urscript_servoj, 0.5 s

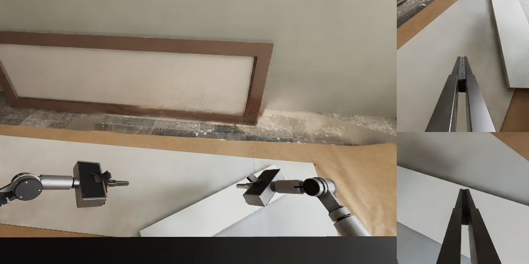R joints 112 -71 -113 -74 54 59 -36, 505 -174 106, 38 52 -76, 72 -69 -12, 0. L joints -88 -43 126 -108 -64 38 40, 490 293 164, 33 -63 -70, -88 -47 0, 0. Torso joints 15. Base. Camera 143 -2 865, 66 0 -75, 0 -100 0
servoj([1.9593, -1.2322, -1.9771, -1.2934, 0.9406, 1.0236, -0.6358]) # right
rq_move(255) # right
servoj([-1.5437, -0.7542, 2.1956, -1.8857, -1.1137, 0.6682, 0.6902]) # left
rq_move(255) # left
set_torso([0.015])
set_base([0.000, 0.000, 0.0000])

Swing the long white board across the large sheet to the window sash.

servoj([1.9321, -1.1505, -1.6997, -0.9554, 1.3467, 1.0272, -0.6105]) # right
